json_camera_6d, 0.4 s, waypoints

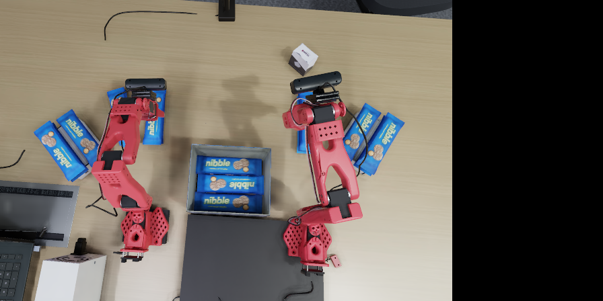R 151 -70 598, -5 -5 100, -97 22 -3, 48. L -193 -93 719, -1 1 100, -100 -4 -1, 35. Camera 700, 0 -25 -97
{"right": {"position": [0.151, -0.070, 0.598], "rotation": [0.222, 0.973, 0.057, -0.974, 0.224, -0.034], "gripper": 0.048}, "left": {"position": [-0.193, -0.093, 0.719], "rotation": [-0.038, 0.999, -0.011, -0.999, -0.038, -0.006], "gripper": 0.035}}

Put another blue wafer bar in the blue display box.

{"right": {"position": [0.203, -0.082, 0.670], "rotation": [-0.052, 0.998, -0.024, -0.999, -0.052, 0.018], "gripper": 0.049}, "left": {"position": [-0.192, -0.093, 0.719], "rotation": [-0.040, 0.999, -0.012, -0.999, -0.040, -0.007], "gripper": 0.028}}
